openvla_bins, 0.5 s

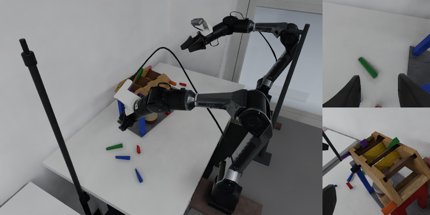R 118 -267 1023, -87 49 -8, -27 -33 91, 88. L -135 37 822, -56 27 78, 42 -72 55, 34. Camera 775, 0 -78 -63

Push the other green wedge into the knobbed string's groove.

128 128 128 130 127 128 255 127 128 128 127 127 127 98
